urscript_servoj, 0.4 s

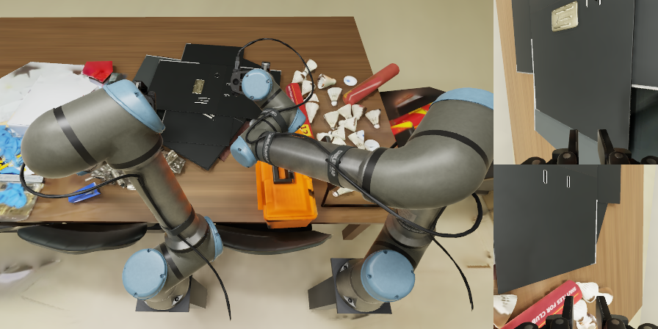R joints -39 -105 -107 -32 51 -41, 629 -12 243, 72 -11 -69, 68 -9 73, 23. L joints -55 -114 -122 9 61 119, 661 438 136, 75 -9 -65, -65 7 -76, 20. Camera -108 41 993, 48 1 -88, 1 -100 -1
servoj([-0.6850, -1.8279, -1.8671, -0.5561, 0.8941, -0.7076]) # right
rq_move(187) # right
servoj([-0.9680, -1.9915, -2.1349, 0.1589, 1.0620, 2.0698]) # left
rq_move(196) # left

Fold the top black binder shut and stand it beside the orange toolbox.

servoj([-0.7164, -1.7099, -1.9618, -0.4366, 0.9280, -0.8276]) # right
rq_move(137) # right
servoj([-0.9732, -2.1452, -2.1327, 0.3255, 1.0600, 2.0583]) # left
rq_move(194) # left
